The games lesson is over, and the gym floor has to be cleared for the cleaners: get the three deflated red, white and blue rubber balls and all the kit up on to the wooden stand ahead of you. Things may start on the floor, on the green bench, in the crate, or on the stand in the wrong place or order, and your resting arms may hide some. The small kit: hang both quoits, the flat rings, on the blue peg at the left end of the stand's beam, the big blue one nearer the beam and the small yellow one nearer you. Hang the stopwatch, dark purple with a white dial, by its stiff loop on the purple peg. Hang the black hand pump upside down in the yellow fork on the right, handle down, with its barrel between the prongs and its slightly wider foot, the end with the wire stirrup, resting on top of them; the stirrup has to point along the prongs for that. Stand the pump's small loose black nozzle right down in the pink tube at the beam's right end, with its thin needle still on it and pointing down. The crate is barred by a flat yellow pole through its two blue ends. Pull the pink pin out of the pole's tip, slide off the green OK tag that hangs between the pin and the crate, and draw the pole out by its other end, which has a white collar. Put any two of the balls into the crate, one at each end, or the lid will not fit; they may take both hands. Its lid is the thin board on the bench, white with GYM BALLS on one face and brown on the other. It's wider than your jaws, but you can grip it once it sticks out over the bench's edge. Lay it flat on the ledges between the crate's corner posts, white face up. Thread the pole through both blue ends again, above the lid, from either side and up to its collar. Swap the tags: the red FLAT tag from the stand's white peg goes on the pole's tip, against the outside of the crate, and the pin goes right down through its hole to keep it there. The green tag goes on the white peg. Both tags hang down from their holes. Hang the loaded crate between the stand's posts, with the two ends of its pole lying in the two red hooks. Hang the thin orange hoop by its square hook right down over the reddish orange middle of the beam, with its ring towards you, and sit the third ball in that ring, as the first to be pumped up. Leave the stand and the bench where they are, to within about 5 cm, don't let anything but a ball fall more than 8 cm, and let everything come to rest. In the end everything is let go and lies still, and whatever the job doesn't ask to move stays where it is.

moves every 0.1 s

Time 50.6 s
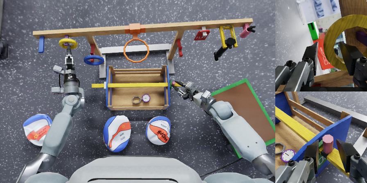C577 R545759322437550560569500572023e619674204 L406721359487496599525403499034e397697200

R500500500500500499477
R500500500500500500492
R500500499500500500492
R500500500500500500492
L501501491
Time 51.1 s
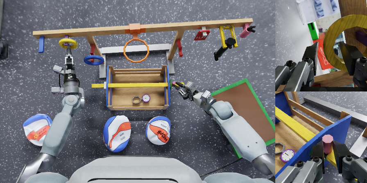C577 R545759322437550560569500572015e619673204 L406721359487496599525403499034e396697199

L502501482
L503502474
L502501471
L502501473
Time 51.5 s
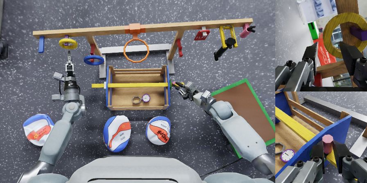C577 R545759322437550560569500572015e619673204 L408721349487496599526403499034e395695192

L502501476e506498476
R500493500 L501500487e508501485
R500485500 L500501495
R500482500
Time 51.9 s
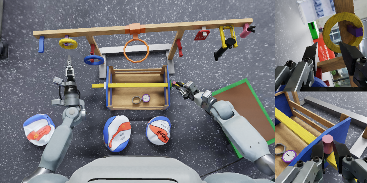C577 R545755322437550559569500572015e621671204 L408721345487496599526403499034e397695187

R500484501
R500487500
R500490501
R500492501
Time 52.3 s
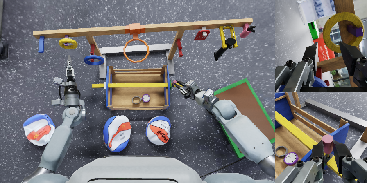C577 R545751322437550559569500572015e622668204 L408722345487496599526403499034e397695187

R500492501
R500491501
R500491501 Le505503498
R500492501 Le505503498
